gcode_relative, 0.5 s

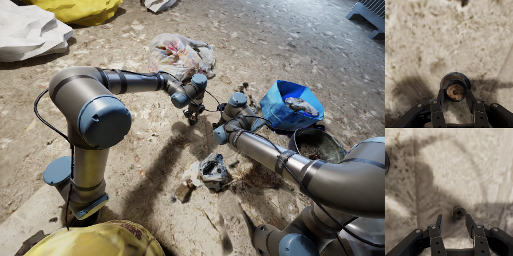R 488 -123 41, 0 -1 -100, 39 -92 0, 46. L 527 73 45, -1 0 -100, 64 -77 -1, 46. Camera 1 0 850, 49 6 -87, 29 -95 10

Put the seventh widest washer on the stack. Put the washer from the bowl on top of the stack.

T1 G91 G1 X0.5 Y0.2 Z21.2 A0.0 B0.0 C0.0 S47.0
T2 G91 G1 X0.6 Y7.5 Z22.3 A0.4 B-0.2 C0.0 S40.9
